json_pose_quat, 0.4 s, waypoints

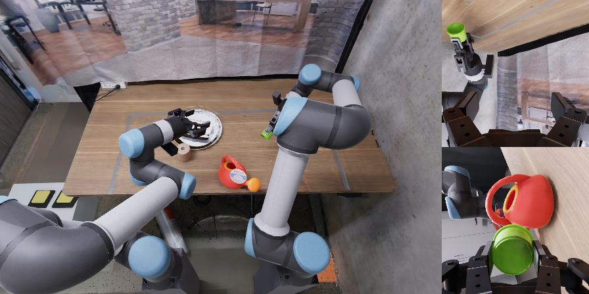R 497 -187 171, -65 64 -42, 30 -29 -91, 39. L 441 97 339, 66 -65 -38, 70 71 0, 75. Camera -173 30 1054, 56 -1 -83, -2 -100 -1
{"right": {"position": [0.497, -0.187, 0.171], "rotation": [0.499, -0.775, -0.326, 0.208], "gripper": 0.039}, "left": {"position": [0.441, 0.097, 0.339], "rotation": [0.515, 0.315, 0.768, -0.214], "gripper": 0.075}}

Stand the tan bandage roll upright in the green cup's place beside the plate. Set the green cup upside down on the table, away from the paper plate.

{"right": {"position": [0.488, -0.277, 0.127], "rotation": [0.246, -0.890, -0.370, 0.101], "gripper": 0.000}, "left": {"position": [0.444, 0.112, 0.354], "rotation": [0.517, 0.316, 0.766, -0.214]}}
